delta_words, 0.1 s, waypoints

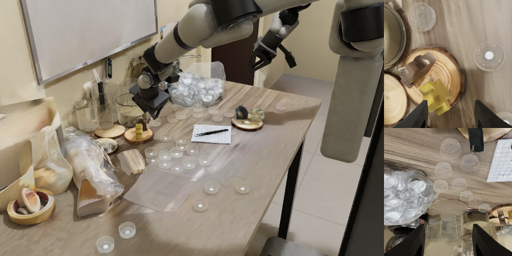R 200 427 1165, -50 86 9, -17 0 -98, 38. L -124 509 994, -4 92 39, 76 28 -58, 38. Camera 611, 0 49 87, 100 0 0

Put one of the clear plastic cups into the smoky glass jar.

R left 1 tipaway 0 open 2 L right 8 up 3 away 17 tipnear 6 cw 6 tipleft 5 open 5
